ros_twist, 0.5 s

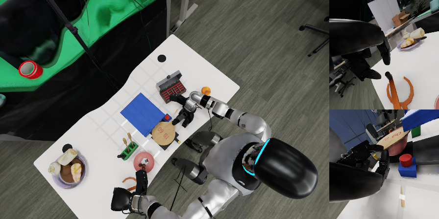R 288 -2 86, 14 99 4, 3 4 -100, 2, tips -8 83 124, 3 95 122, -44 51 62. L 272 413 126, -3 17 -99, -97 -23 -1, 33, tips -15 -65 127, -14 -108 125, -52 -48 59. Camera 248 129 950, 15 -19 -97, -80 -61 0

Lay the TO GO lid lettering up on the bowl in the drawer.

right_twist: {linear: {x: 0.000, y: -0.002, z: -0.001}, angular: {x: 0.00, y: 0.00, z: 0.00}}
right_gripper: {position: 0.028}
right_thumb: {thumb_x: -0.001, thumb_y: -0.015, thumb_z: 0.005}
right_index: {index_x: -0.002, index_y: 0.010, index_z: 0.003}
right_middle: {middle_x: 0.000, middle_y: 0.000, middle_z: 0.000}
left_twist: {linear: {x: -0.001, y: 0.000, z: -0.001}, angular: {x: 0.00, y: 0.00, z: 0.00}}
left_gripper: {position: 0.039}
left_thumb: {thumb_x: 0.000, thumb_y: 0.000, thumb_z: 0.000}
left_index: {index_x: 0.000, index_y: 0.000, index_z: 0.000}
left_middle: {middle_x: 0.000, middle_y: 0.000, middle_z: 0.000}
